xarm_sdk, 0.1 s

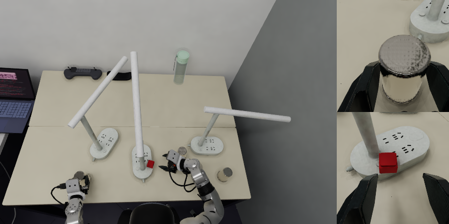R 303 -68 89, 33 79 -51, 92 -39 -1, 51. L 251 300 68, 90 9 -43, 10 -99 0, 49. Camera 4 0 1023, 52 -10 -85, -7 -99 8
right.set_servo_cartesian([303.1, -68.2, 89.2, -178.7, -59.1, 66.1])
right.set_gripper_position(526)
left.set_servo_cartesian([251.1, 300.3, 67.8, 179.4, -64.3, 6.4])
left.set_gripper_position(505)

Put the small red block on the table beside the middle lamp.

right.set_servo_cartesian([296.8, -57.7, 80.2, -179.1, -58.6, 67.2])
right.set_gripper_position(523)
left.set_servo_cartesian([250.9, 300.2, 67.6, 179.5, -64.3, 6.3])
left.set_gripper_position(380)
